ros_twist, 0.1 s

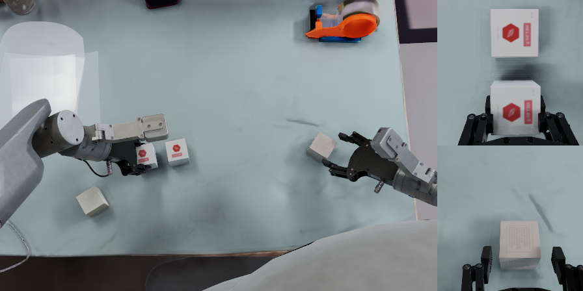R 330 -247 54, 63 60 -50, 69 -72 0, 61. L 405 155 48, 1 -43 -90, -100 0 -1, 39. Camera 137 48 985, 27 -6 -96, -21 -98 0

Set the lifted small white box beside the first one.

right_twist: {linear: {x: 0.003, y: 0.009, z: -0.016}, angular: {x: 0.00, y: 0.00, z: 0.00}}
right_gripper: {position: 0.063}
left_twist: {linear: {x: -0.003, y: -0.002, z: -0.014}, angular: {x: 0.00, y: 0.00, z: 0.00}}
left_gripper: {position: 0.000}
